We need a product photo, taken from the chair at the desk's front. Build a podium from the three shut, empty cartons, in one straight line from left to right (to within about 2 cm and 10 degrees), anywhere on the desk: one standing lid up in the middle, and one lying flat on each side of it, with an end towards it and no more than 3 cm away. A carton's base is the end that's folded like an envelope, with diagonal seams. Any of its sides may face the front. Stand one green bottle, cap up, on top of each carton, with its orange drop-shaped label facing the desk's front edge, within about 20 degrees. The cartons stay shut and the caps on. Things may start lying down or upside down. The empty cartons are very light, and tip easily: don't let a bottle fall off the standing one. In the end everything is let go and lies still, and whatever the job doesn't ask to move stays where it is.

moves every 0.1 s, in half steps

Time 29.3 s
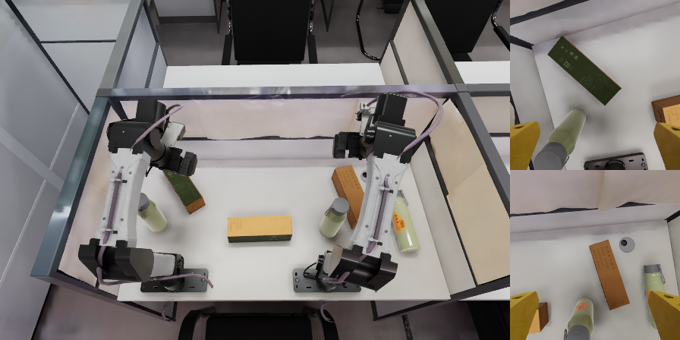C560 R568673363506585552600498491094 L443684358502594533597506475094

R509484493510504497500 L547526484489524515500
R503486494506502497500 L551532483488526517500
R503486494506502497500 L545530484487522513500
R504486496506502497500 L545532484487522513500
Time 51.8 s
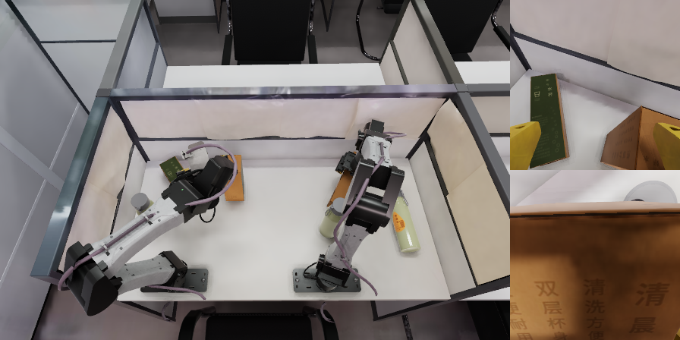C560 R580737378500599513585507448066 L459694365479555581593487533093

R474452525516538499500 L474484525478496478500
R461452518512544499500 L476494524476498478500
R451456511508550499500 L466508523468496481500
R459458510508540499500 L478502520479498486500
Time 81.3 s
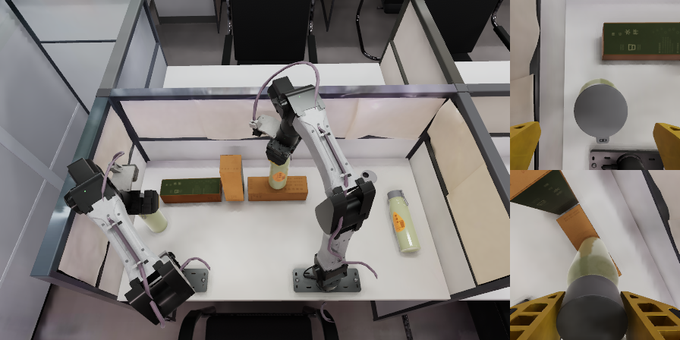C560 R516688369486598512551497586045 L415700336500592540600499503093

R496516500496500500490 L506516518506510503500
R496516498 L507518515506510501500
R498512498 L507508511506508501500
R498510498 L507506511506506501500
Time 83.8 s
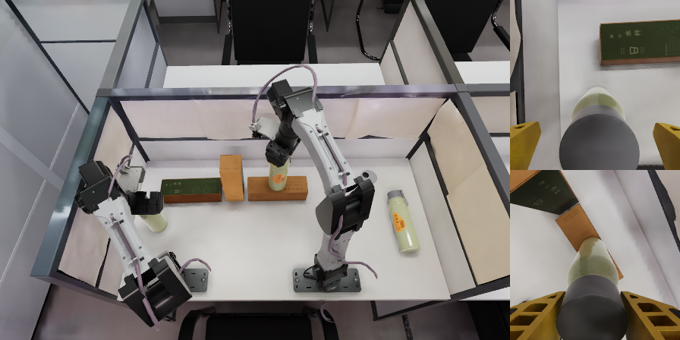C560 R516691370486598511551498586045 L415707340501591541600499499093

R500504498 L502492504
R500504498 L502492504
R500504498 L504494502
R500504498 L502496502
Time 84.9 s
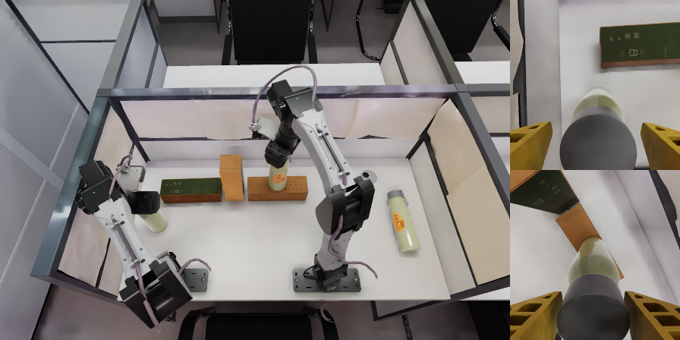C560 R516691369486599510551498586067 L416707340501591542600500498064

R500502500498500498540 L502498502500500500460
R500498502500500500513 L500498500500498500460
R500498502500502500507 L498498500500498500460
L498498500500498500460
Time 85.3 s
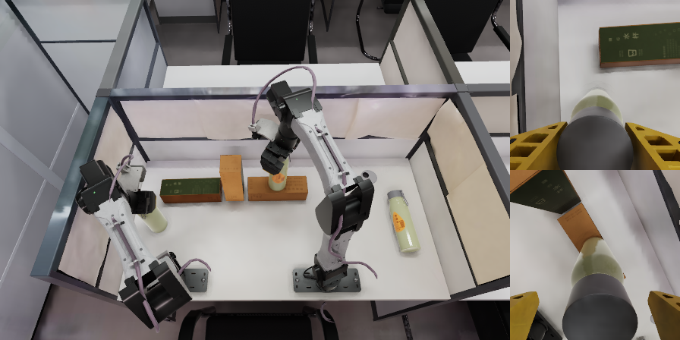C560 R515692369486599509551499586093 L416707341501591542600500498046

L498498500500498500460
R502498504
R504482502504500500500 L498478500
R508464501508500501500 L500456498
R512434499521502506500 L500422502500494500490
R514404501533502511500 L495392515506490501490
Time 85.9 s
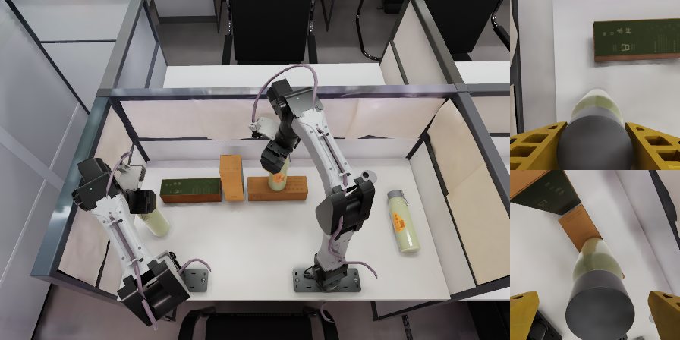C560 R515689369485598512551498586093 L417702339503592538600496500046

R541418490527510510500 L494402525508482503490
R568438480519518506500 L498430524506474499490
R586466476506522501500 L504452520500468496490
R590500475496524498500 L504458518500464496490
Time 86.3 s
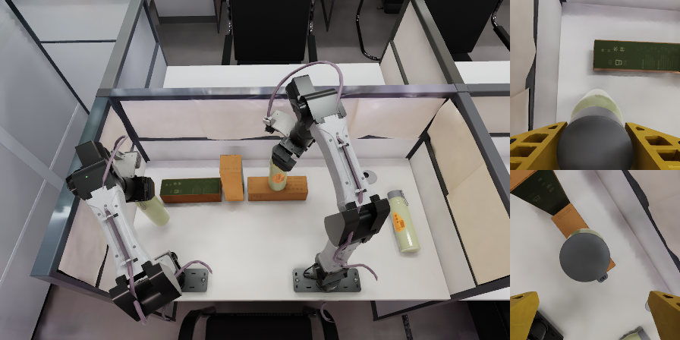C560 R525682366483597520559494581093 L419693342502592539599494509046

R587518482492522497500 L502456518502462498490
R587522484489522495500 L500456518502462498490
R559508488496514496500 L495464513502470500490
R559508490495514494500 L495464515502470500490
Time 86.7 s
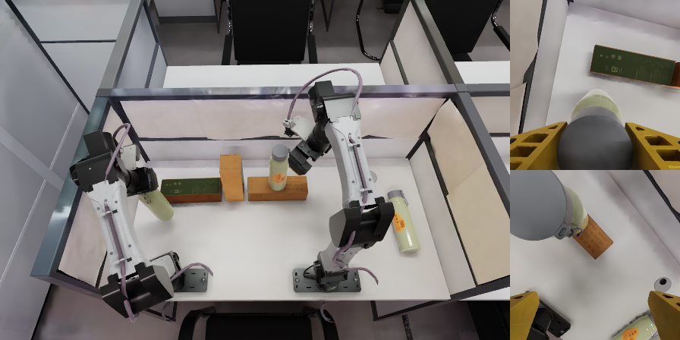C560 R536687365487598514568499573093 L421689345499592538597491523046

R569512489493516493500 L499460514502468500490
R585518490491520491500 L504452520502466500490
R564510492495512492500 L498460516504472502490
R566514494493512491500 L496462518504470502490
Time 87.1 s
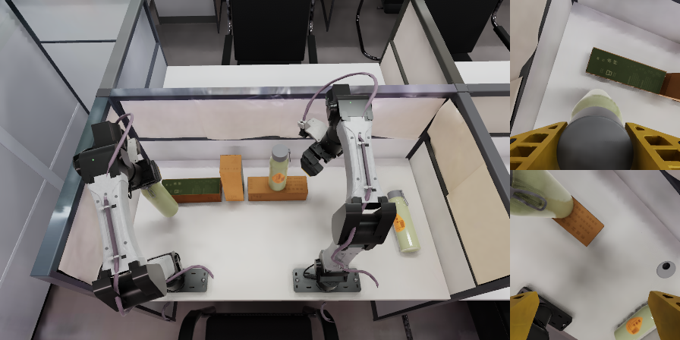C560 R546690364489599510575501566093 L424686347498593537593489534046

R576520495491514489500 L498462520504468502490
R592528495487520487500 L500456526506466501490
R570524495489514489500 L496464518506472503490
R570526495485512489500 L496466518506470503490
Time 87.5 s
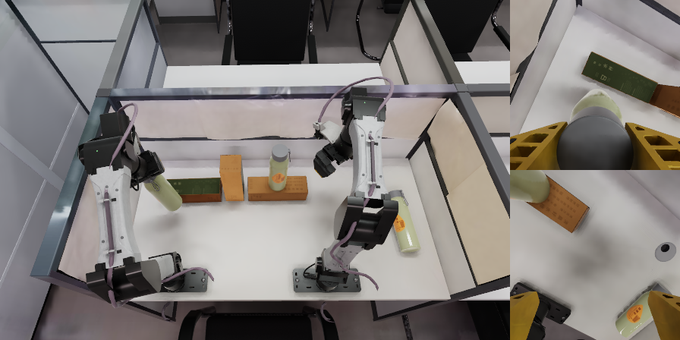C560 R557694364493600506581502558093 L426683350495593536589487545046

R576528495485514489500 L500466522506468503490
R592534495483520488500 L503464530508464503490
R570524493487514489500 L496470522508470503490
R571526491485514489500 L496472522508468503490
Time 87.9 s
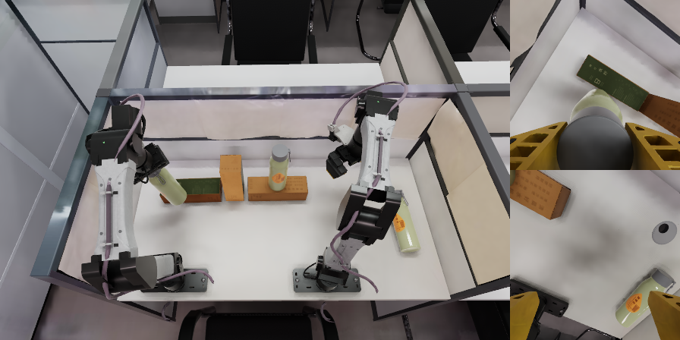C560 R567699363495600500587504550093 L429681354492593536582486555046

R577528491485516491500 L500470526509466505490
R593536489483520490500 L505468532509464505490
R571526491487514491500 L498472522509468505490
R569524489487512489500 L496474522509466505490
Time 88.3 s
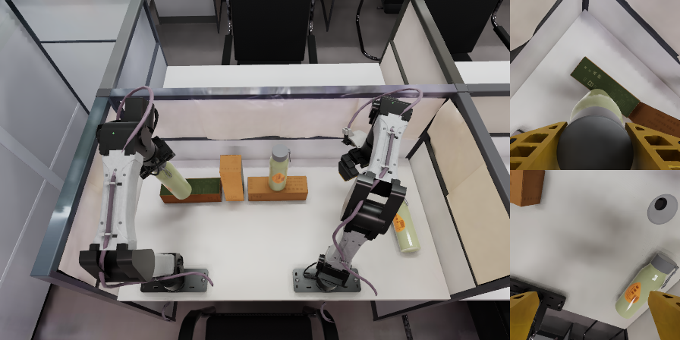C560 R577704362496600492591507540093 L432680357488593535575485565046

R575528491487514489500 L500472524509466505490
R591536489485518489500 L505472532509462505490
R574526493489512489500 L498474524509470507490
R574524493489512489500 L498474522511468507490
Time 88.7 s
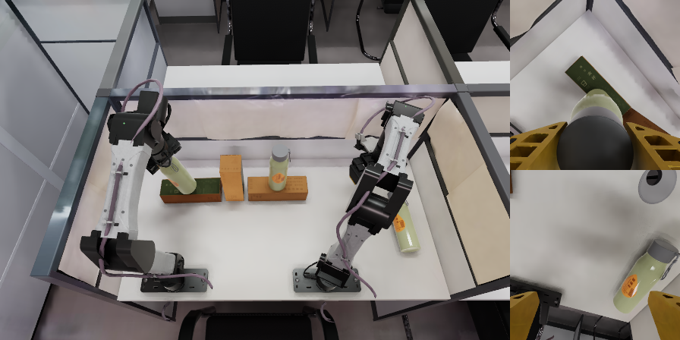C560 R587709360496599485595508531093 L435680361485593532565485574046

R580522494491514489500 L500472522513464509490
R596530493489520487500 L505470528515462509490
R578520497493514487500 L496474522513468509490
R578516495495516486500 L494474521515466509490
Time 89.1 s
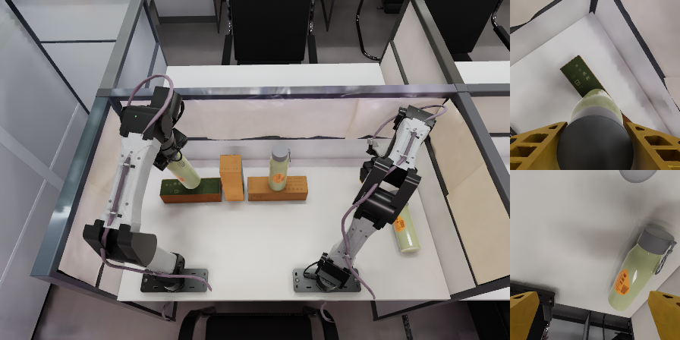C560 R596715358496598479597509522093 L439679363480593532555484582046

R584516494495518484500 L496470520517464508490
R594522491493522485500 L500468524519464506490
R593530487491524485500 L500480526517464508490
R585530488493522485500 L498490522513466511490
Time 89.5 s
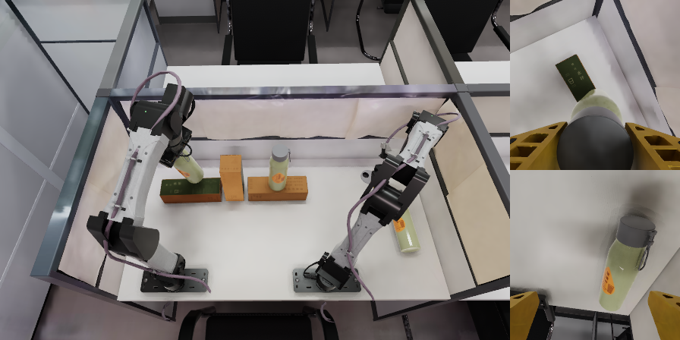C560 R607721356496597476599507512093 L442679366475591532543481588046

R577524487495520484500 L496494520509468511490
R561522488495516486500 L490500517505476514490
R547522490497512486500 L485502513503484514490
R537522490497508488500 L483502510501490514490
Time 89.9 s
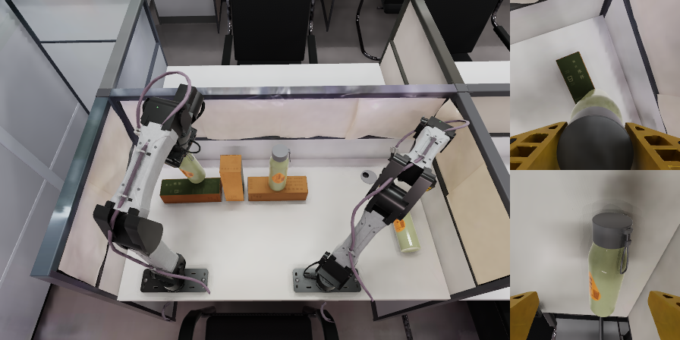C560 R614725356498597476600503505093 L443682367471592528535483592046

R529522485495506492500 L481504508497494514490
R522518482493506495500 L483506508497496514490
R521516484493504495500 L482508506495496515490
R519518484493504495500 L482508504495496515490
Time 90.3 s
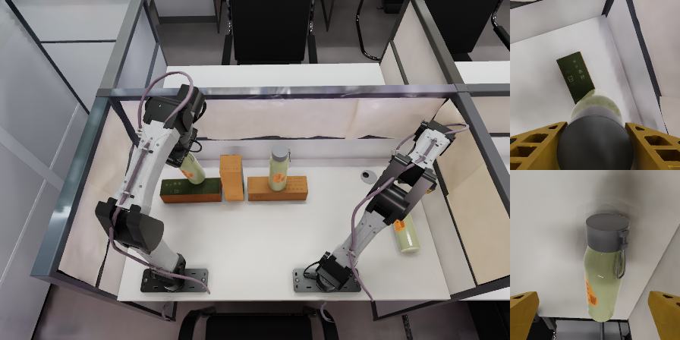C560 R615728355499597476600503504093 L443683368470592526534484593046

R519520484493504495500 L482510502496498516490
R518520482493504495500 L482512502494498517490
R519516484495504494500 L482508502496498516490
R519510486495502494500 L482504504497498514490
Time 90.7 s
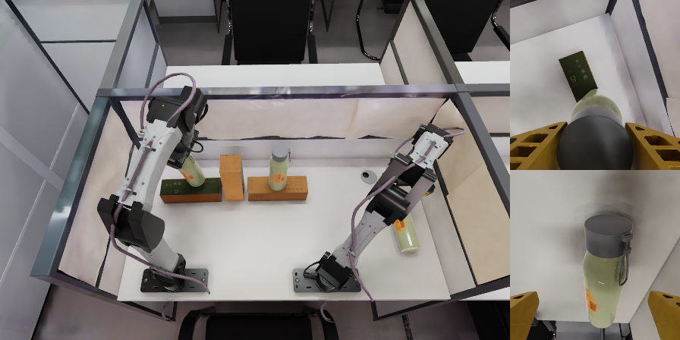C560 R615730354498597476600503504093 L443685368469592523534487593046

R519504486495502494500 L482500504499498514490
R519500488495502494500 L480498504499498514490
R519500488495502494500 L480498504499498514490
R519500488495502494500 L482498504499498514490
R519500490495502494500 L482496504499498514490
R519500490495502494500 L482496504499498514490
R519500490495502494500 L480496504499500514490
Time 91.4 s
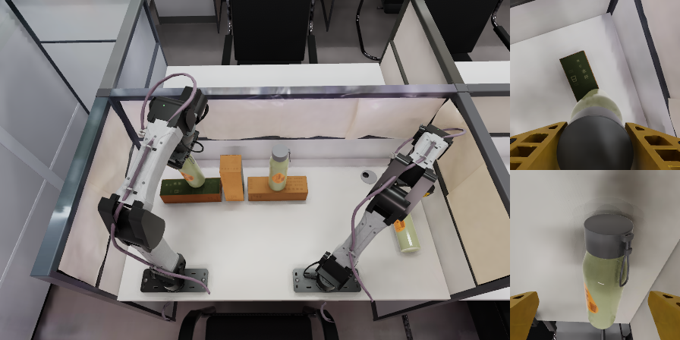C560 R615731354498597476600503503093 L443686368469592523533488594046

R519500490495502494500 L480494504501500514490
R519500490495502494500 L482494504501500514490
R517500492497502494500 L482494504501498514490
R514500497 L480494504501498514490
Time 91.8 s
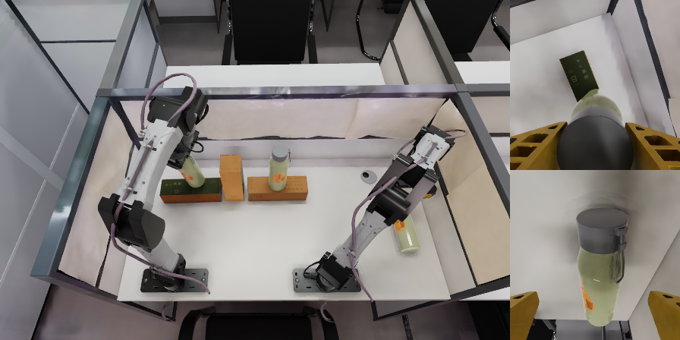C560 R616731353499597474600501503093 L443686368469592523533488594046

R508500499 L482494504501500514490
R504500502 L482494504501500514490
R504500502 L482494504501500514490
L482494504501498512490
L482494504501498512490
L482494504501498512490
L482494504501500514490
L482494504501500514490
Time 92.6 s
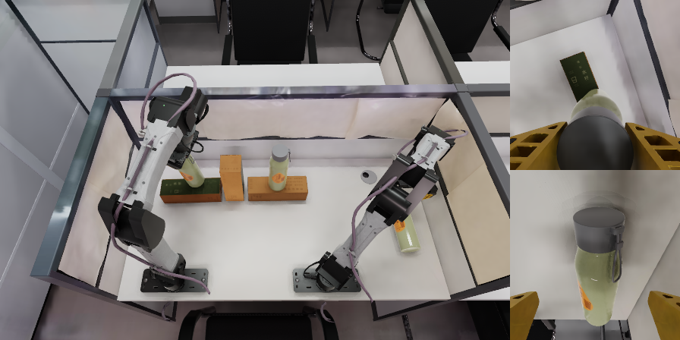C560 R617731353500597474600500503093 L443686368468592523533488594046

L484496503499500512490
L486496501499500510490
L486496503499500510490
L486496503501500510490
L488496503501500510490
R503522494 L484496503501498510490
R503544488 L482498504501496512490
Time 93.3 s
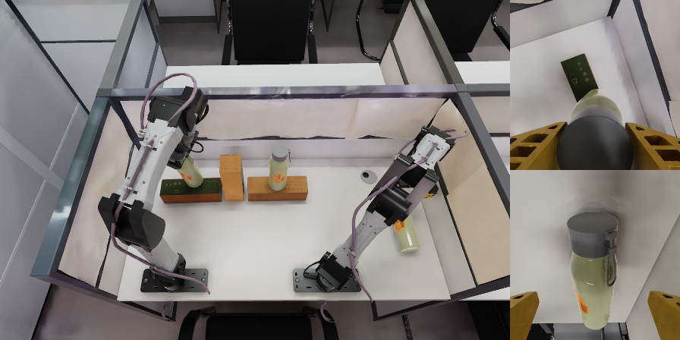C560 R618733354502597476600498502093 L442686368467592523533489594046

R496562474 L480502504499494514490
R489562469495498507500 L478508504497492514490
R490548475494498505500 L478510504497492514490
R488542479494496505500 L480512504495494515490
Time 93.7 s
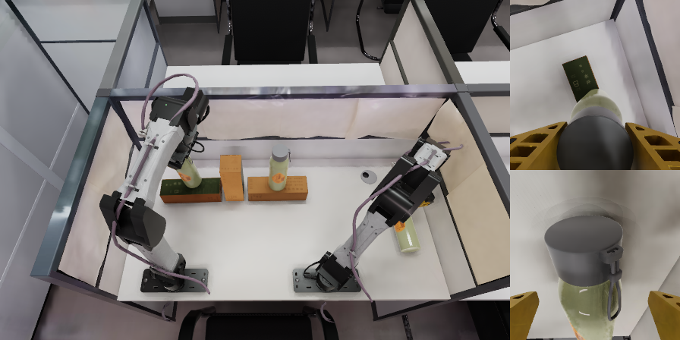C560 R619741351502597476600498500093 L442687368465591521531490594046

R488536481494496505500 L482510504495496513490
R488534481495496507500 L482508504495498513490
R490526483495496507500 L482506502497498512490
R491522485496496504500 L484506501497498512490
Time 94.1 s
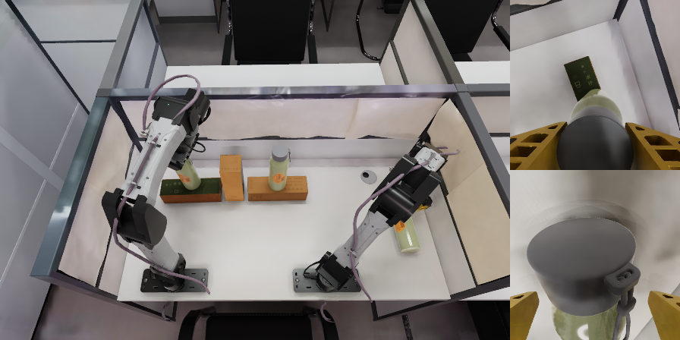C560 R619746350502597475600498501093 L441689368463591519531493595046

R489522487496496504500 L484508501497498512490
R489520487496496504500 L484506503497498510490
R489514487496496504500 L484506503497498510490
R489510489496498504500 L486506503497498510490
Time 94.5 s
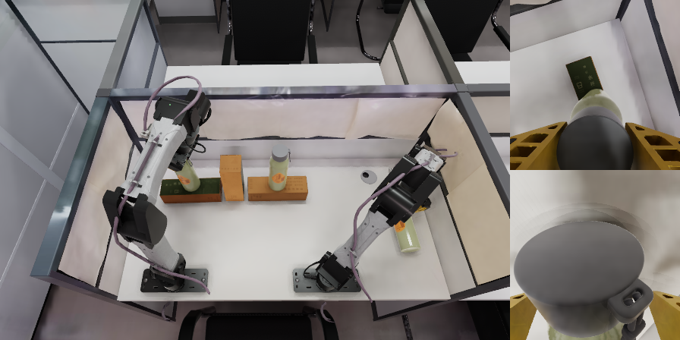C560 R619747349502597475600498501093 L441690368463591517531495595046

R489508489496498504500 L490504503495500507490
R489506491 L496504500490500505490
R489506491 L496504502490500505490
R489506491 L496504504492500505490
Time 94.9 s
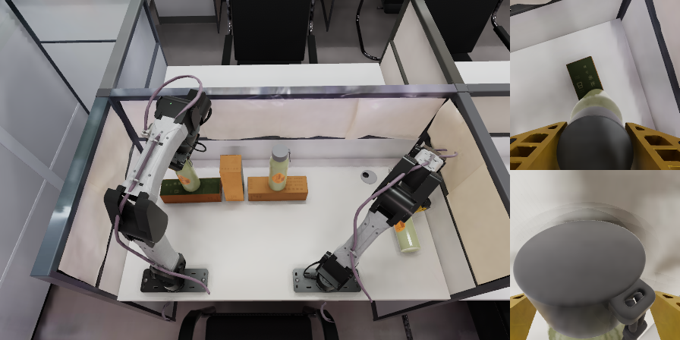C560 R619747349502597475600498501093 L441690368462591516531496595046

R489506491 L496504502494500503490
R489506491 L496504500494500503490
R491506491 L496504500494500503490
R495504494 L496504500494500503490
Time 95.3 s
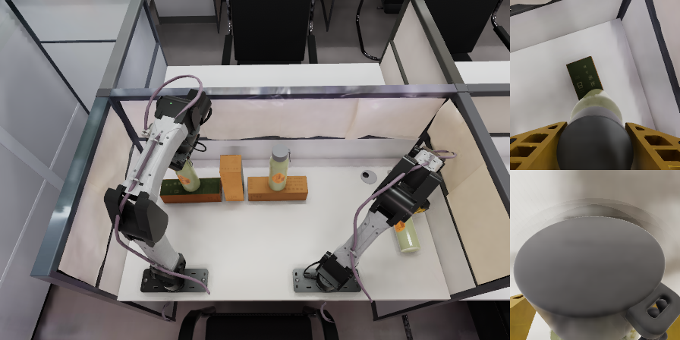C560 R618748348501597474600500501093 L441690368462591516531496595046

R498502498 L496504500494500503490
L496504500494500503490
L496504500
L496504500
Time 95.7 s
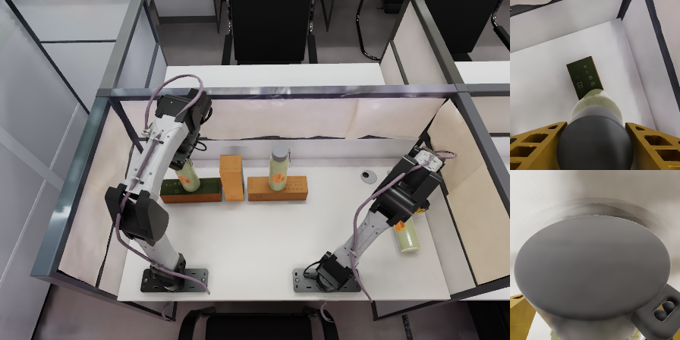C560 R618748348501597474600500502093 L441690368462591515531497595046

L498504500
hold
hold
hold
L498504498
L498504498
hold
L498504498
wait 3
R498500498500500500460 L498502498498500502540
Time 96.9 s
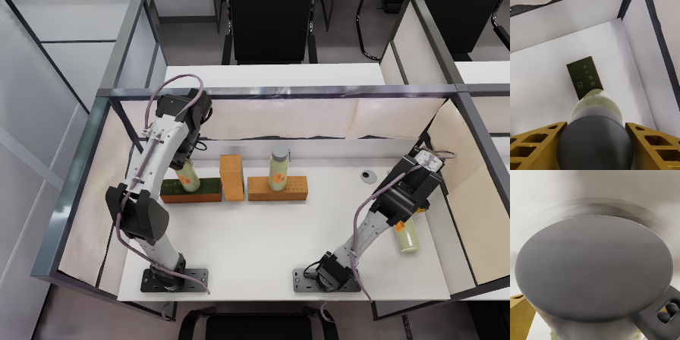C560 R617748348501597474600500502083 L441690368462591515531497595050

R500500500500500500460 L498502498498500502540
R500498500500500500460 L498502500500500502540
R500498502500500500460 L500496504504500500511
R500498502502500500460 L498494502504500500505
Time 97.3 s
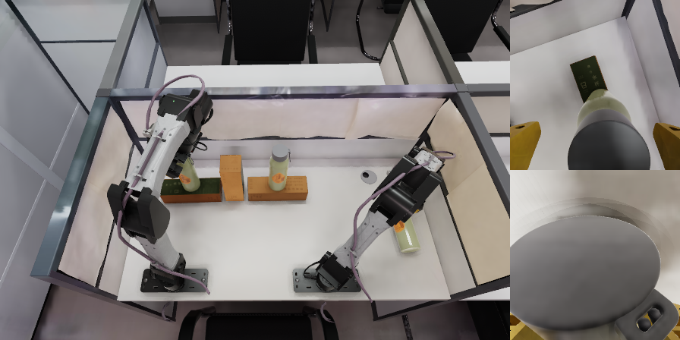C560 R617748348501596474600500502057 L441691368461591512531501595093

R502498502502500500460 L498494502
R500498502502500500460 L500494502
L500494502
R500476500 L504480502514500497500
R500456500 L510468499524500494500
R492422505504498500490 L520444496533500489500
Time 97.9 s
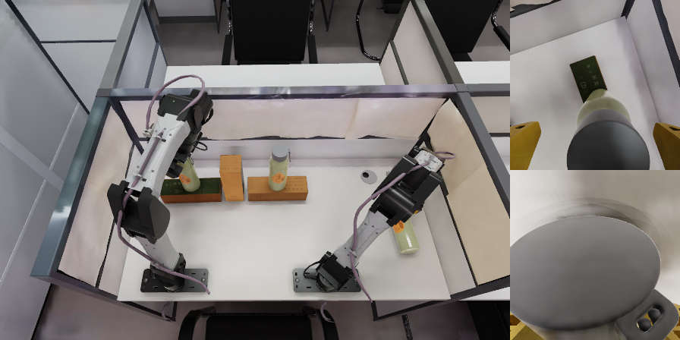C560 R616748346498596471600503502056 L441691368461591513531499595093

R491390515510496497490 L527422489543500486500
R479384530519492492490 L521426490545498484500
R464384540529490491490 L509436493546494482500
R446392541531488493490 L499448494542494482500
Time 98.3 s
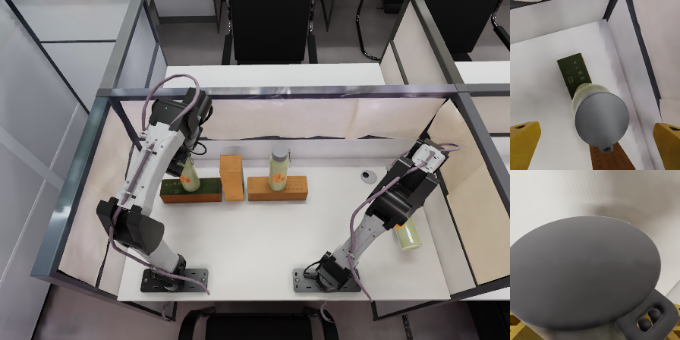C560 R612736347497597475600504505056 L444683367467590530531481593093

R453420531524490498490 L499468490529496487500
R444432521522490500490 L481476490517492490500
R433436516522488502490 L465480489511490489500
R417428520526486504490 L453480488511488489500
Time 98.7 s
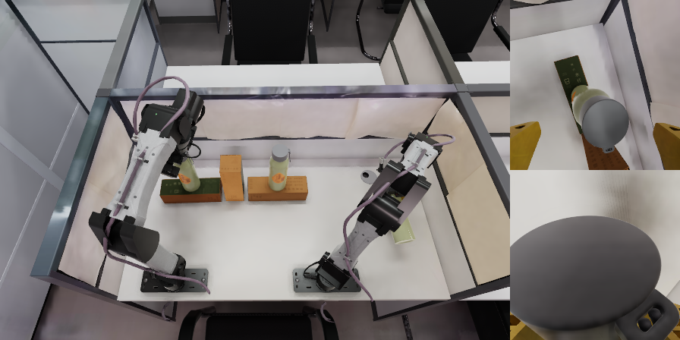C560 R603729350497598482599505511056 L441681366469589533526475593093

R438434520524490502490 L467478489513492491500
R437434518524490502490 L486470481515498493500
R429436513524490504490 L498466476518500494500
R415430512527488506490 L499462468518500496500
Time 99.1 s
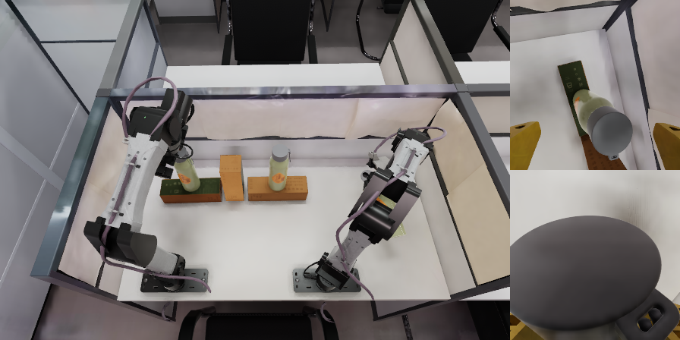C560 R594723352496599491598506518056 L437679364470589535523472593093

R435438512524492504490 L499468472516500499500
R435438512526494504490 L498472476516498499500
R427440509527494506490 L498474478514496499500
R413430510529492507490 L496472476514494499500
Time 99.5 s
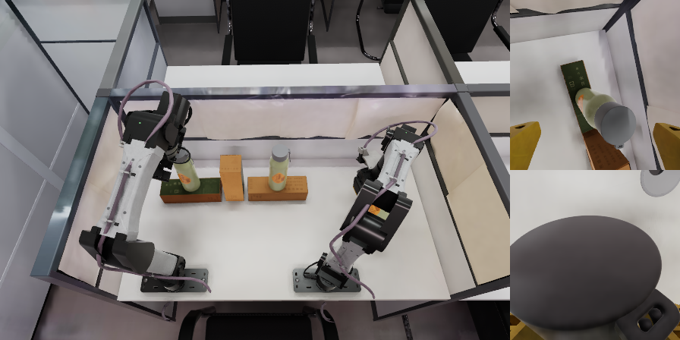C560 R584717354494600500597506524056 L437677361470588536523470592093

R432438508525496506490 L496472482516494499500
R432440506525498508490 L497474488516496499500
R426442503525496508490 L497476492514496499500
R410434502529494509490 L497478492514496499500
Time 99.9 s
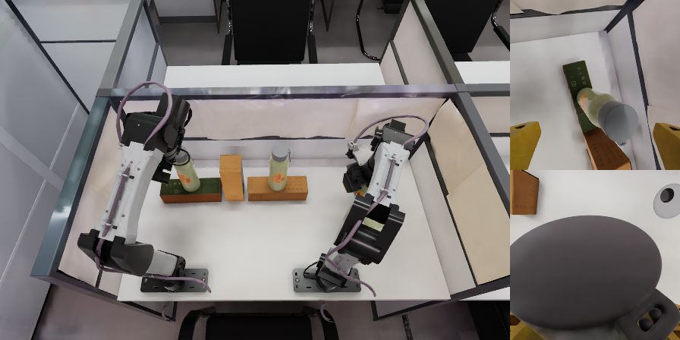C560 R575710355491599510595506530056 L437676359470588537522469592093

R430440501527496508490 L497478494514496499500
R430442499525498512490 L497478494514498499500
R423442497525496514490 L497478494514498499500
R409436496528492515490 L497478494514498499500
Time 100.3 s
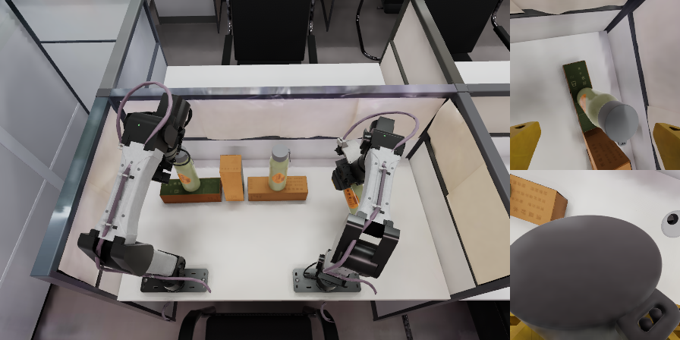C560 R565704356488597520594505535056 L437676359470588537522469592093

R429442497525496512490 L497478494514498499500
R429442495525496514490 L497478494514498499500
R423442493524494516490 L497478494514498499500
R409434491528490519490 L498482496512498499500
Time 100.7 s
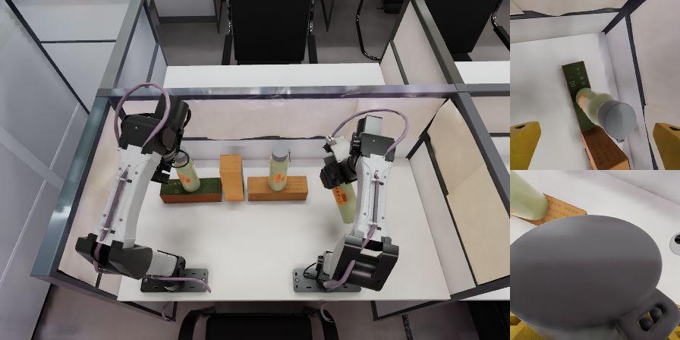C560 R555698356482594528591505540056 L437674358470587540522465591093

R429444491524494516490 L498490500508498499500
R429440491524496518490
R425438493526494520490
R413428494530490523490
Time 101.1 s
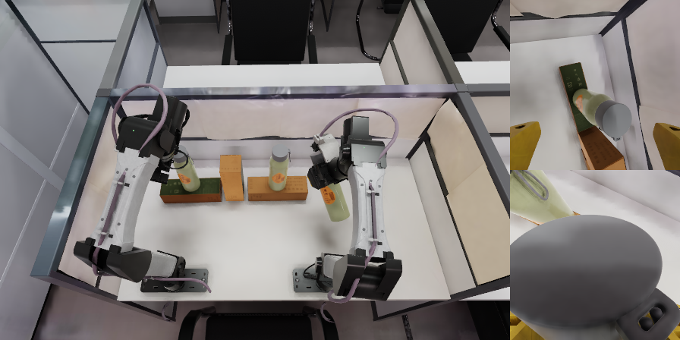C560 R545693355476591535589506546056 L437673358470586542521463591093

R433436492526494520490 L500504502
R431434490524492522490 L500504502
R425428493526490524490
R413416492529486529490
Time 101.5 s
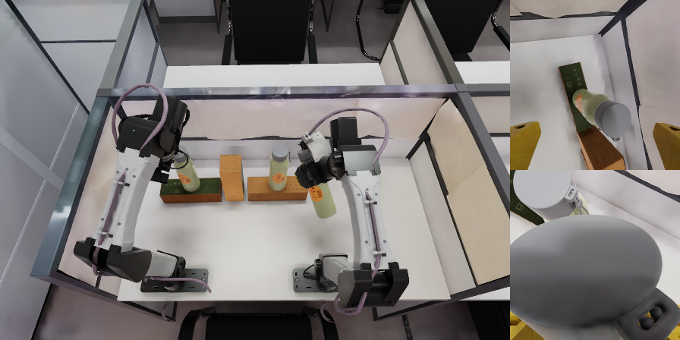C560 R535688355468586540585508552056 L437673359470586542521463590093

R435426488525492526490
R435420490525490526490
R427412493529488527490
R415402492531484531490
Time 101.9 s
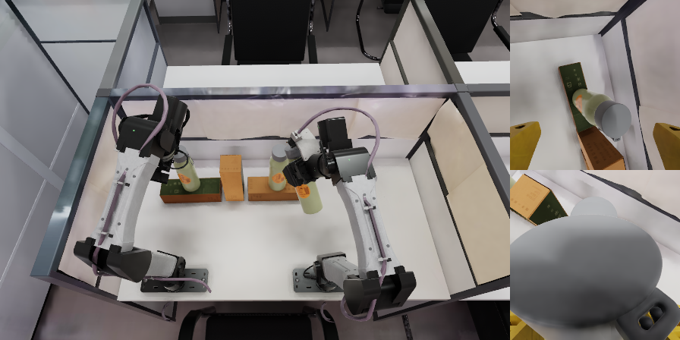C560 R525683356458580544581510558056 L437673359470586542521463590093

R411396492529484535490
R411394492529484535490
R413394494527482536490
R415398496525482534490
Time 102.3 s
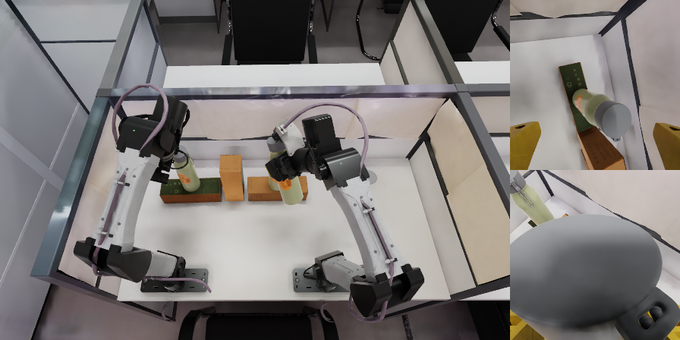C560 R512674358445568548574512567056 L437673359470586542521463591093

R416400502525482534490
R414404504523480532490
R439420496517486527490
R442418499519486526490
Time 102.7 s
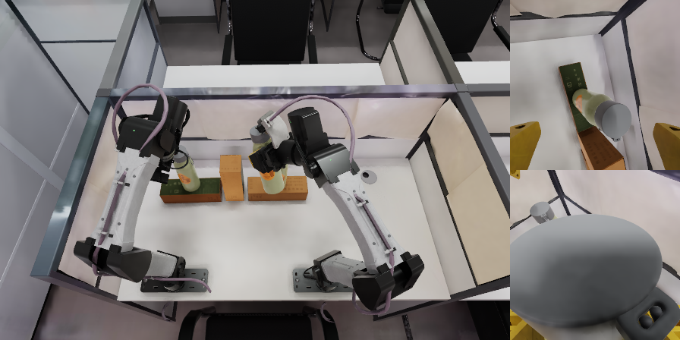C560 R500668361436559549567512573056 L437673359470586542521463591093

R434410506525484526490
R421402511529480527490
R444418499520484522490
R444418501522484524490
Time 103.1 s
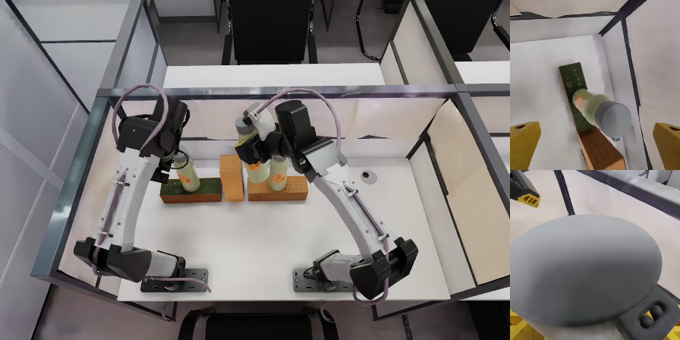C560 R491664366429550549561510578056 L437673359470586542521463591093

R436410506527482526490
R430410509529482525490
R432426506526482524490
R440430504528484523490
